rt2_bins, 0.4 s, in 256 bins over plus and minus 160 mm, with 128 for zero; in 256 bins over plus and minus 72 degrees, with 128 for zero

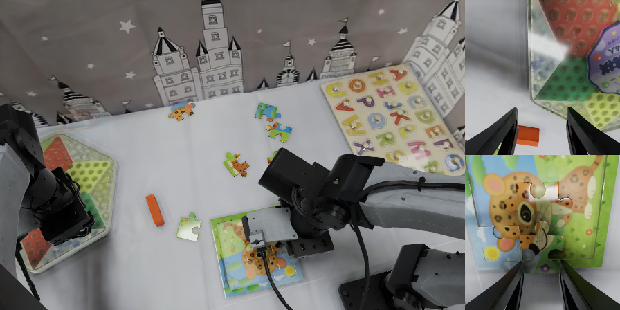R 134 -72 29, 0 19 -98, 100 -4 -1, 38. L 243 280 81, -2 -1 -100, 93 36 -2, 50. Camera 7 67 684, 43 -11 -90, -25 -97 0

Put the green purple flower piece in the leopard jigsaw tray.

0 128 132 126 128 128 130 189 128 128 128 128 128 128 124
